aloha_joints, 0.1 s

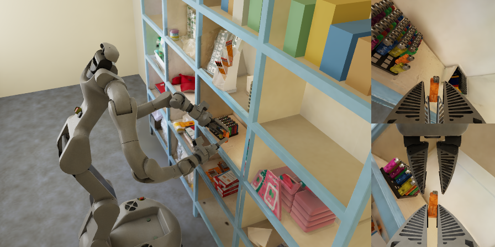R joints -51 -43 -41 -90 -16 11 -26, 603 -109 84, 91 41 -3, 28 -58 76, 22. L joints 50 -10 12 -109 -73 37 50, 619 -63 114, 71 -41 -57, 28 -58 77, 45. Base. Camera -184 -1477 1269, 30 77 -56, 93 -37 0
[0.878, -0.172, 0.217, -1.905, -1.277, 0.644, 0.867, 0.37, -0.899, -0.755, -0.723, -1.571, -0.275, 0.187, -0.456, 0.18, 0.000, 0.000, 0.000]

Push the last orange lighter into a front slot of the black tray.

[0.873, -0.172, 0.219, -1.902, -1.278, 0.644, 0.870, 0.38, -0.905, -0.757, -0.721, -1.592, -0.276, 0.172, -0.456, 0.10, 0.000, 0.000, 0.000]
